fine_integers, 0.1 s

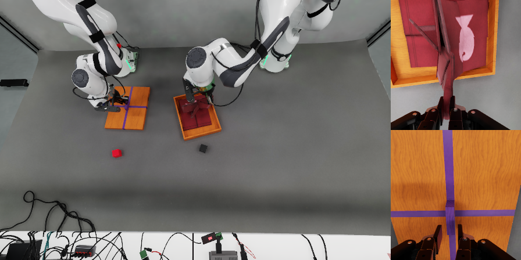R 304 -434 77, -23 2 -97, -7 -100 0, 26. L 343 77 181, -17 17 -97, -97 -20 14, 12. Camera 800 30 941, -34 -4 -94, 0 100 -4
30445,-43449,7746,-31068,1017,3632,2622,34255,7724,18084,-23877,19689,3820,1202

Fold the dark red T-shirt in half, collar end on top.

30449,-43464,7746,-31062,1013,3626,2645,38800,7739,13409,-24059,20382,4621,1
